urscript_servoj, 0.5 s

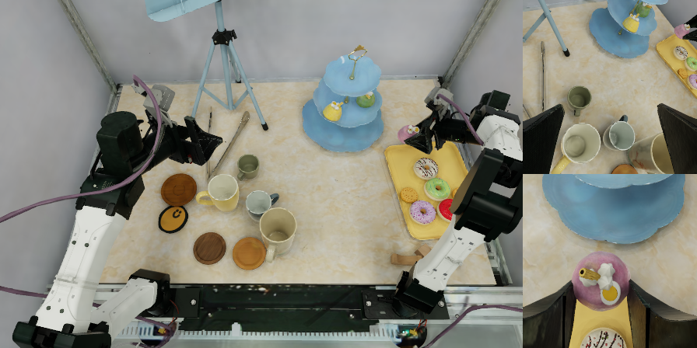R joints -27 108 84 -46 -62 -70, 427 -369 132, 54 71 -45, 81 -59 2, 45. L joints -12 54 63 -25 28 -14, 290 165 325, 75 -62 -25, -52 -77 37, 89. Camera -160 12 950, 49 4 -87, 1 -100 -4
servoj([-0.4647, 1.8925, 1.4748, -0.8056, -1.0785, -1.2233]) # right
rq_move(128) # right
servoj([-0.2046, 0.9481, 1.0989, -0.4333, 0.4804, -0.2511]) # left
rq_move(1) # left

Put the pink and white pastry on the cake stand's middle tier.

servoj([-0.3339, 1.4803, 1.1180, -0.1804, -0.8752, -0.4376]) # right
rq_move(141) # right
